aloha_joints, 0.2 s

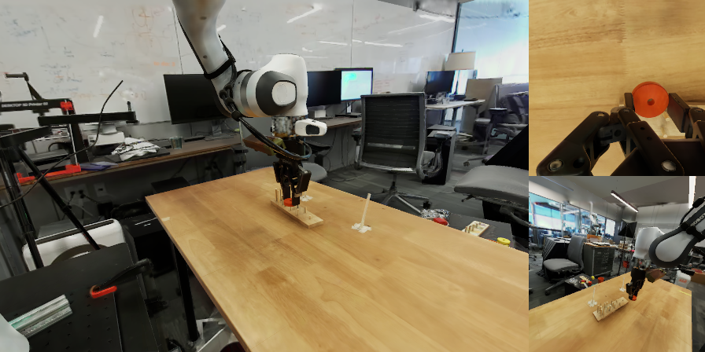R joints 18 33 -3 -114 3 146 16, 590 159 91, 0 1 -100, 6 100 1, 36. Camera 202 -355 360, 49 82 -30, 85 -53 -6
[0.306, 0.568, -0.045, -1.982, 0.052, 2.553, 0.277, 0.43]

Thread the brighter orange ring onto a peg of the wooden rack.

[0.334, 0.697, -0.055, -1.798, 0.046, 2.489, 0.327, 0.00]
